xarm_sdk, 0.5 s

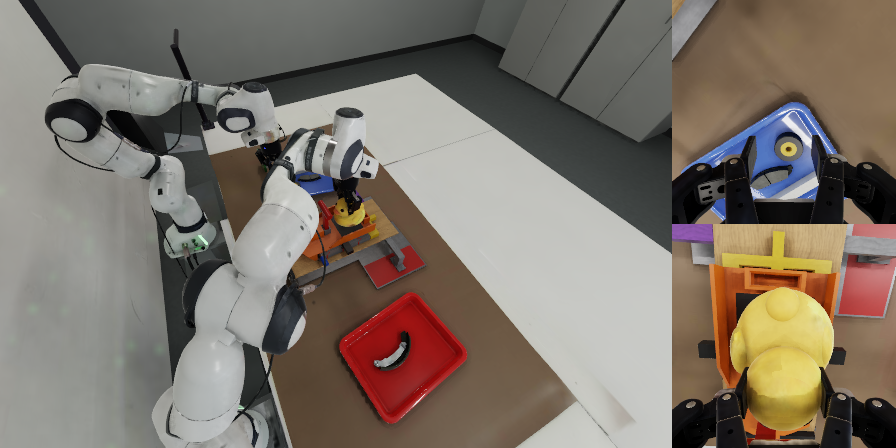R 539 17 244, -1 -1 -100, 9 -100 1, 57. L 393 327 204, 5 -1 -100, -73 68 -4, 52. Camera 245 -528 951, 26 55 -79, 90 -43 0
right.set_servo_cartesian([539.4, 17.4, 243.6, 179.3, 0.5, 5.0])
right.set_gripper_position(550)
left.set_servo_cartesian([393.5, 327.2, 204.5, -177.8, 1.6, -133.1])
left.set_gripper_position(501)

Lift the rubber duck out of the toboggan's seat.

right.set_servo_cartesian([548.1, -60.8, 271.5, 179.7, 0.3, 5.5])
right.set_gripper_position(158)
left.set_servo_cartesian([396.3, 254.9, 217.9, -174.2, 8.8, -144.9])
left.set_gripper_position(505)
